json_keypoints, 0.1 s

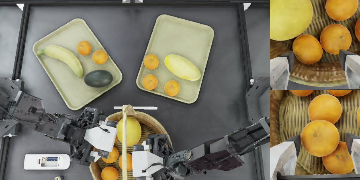R -175 -22 68, -3 56 -83, 100 5 0, 62. L -112 90 83, -9 -40 -91, -97 23 0, 63. Camera -167 -19 839, 27 2 -96, 0 -100 -2
{"right": {"points": [-172.3, -89.6, 166.8, -216.2, -23.9, 67.7, -134.7, -20.1, 67.7]}, "left": {"points": [-101.5, 137.4, 192.4, -152.5, 99.3, 82.6, -71.9, 80.4, 82.9]}}

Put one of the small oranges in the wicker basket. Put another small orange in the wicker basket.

{"right": {"points": [-140.5, -106.4, 193.9, -187.0, -46.0, 92.3, -104.5, -37.3, 93.7]}, "left": {"points": [-74.3, 156.4, 228.7, -124.5, 117.1, 118.9, -43.3, 100.1, 119.1]}}
